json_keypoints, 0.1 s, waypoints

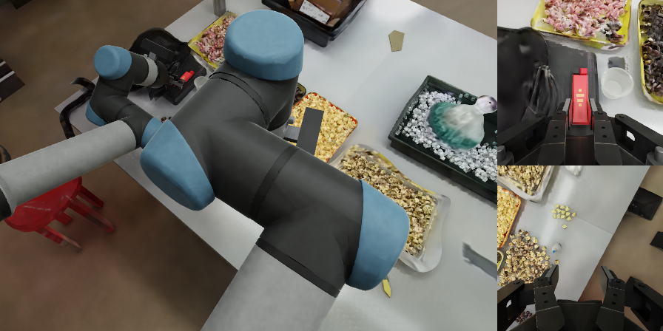R 753 -37 320, 0 0 -100, -92 -40 0, 50. L 951 436 54, 61 8 -79, 13 -99 0, 20. Camera 561 -177 822, 35 29 -89, 64 -77 0
{"right": {"points": [753.5, -36.6, 440.4, 785.2, -22.5, 320.3, 721.2, -50.7, 320.4]}, "left": {"points": [877.6, 426.8, 148.7, 953.4, 416.6, 54.1, 948.1, 456.3, 54.1]}}

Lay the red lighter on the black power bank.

{"right": {"points": [753.1, -37.3, 440.0, 784.6, -22.9, 319.9, 721.0, -51.8, 320.0]}, "left": {"points": [878.9, 424.0, 141.7, 953.6, 423.5, 47.3, 951.1, 443.4, 47.3]}}
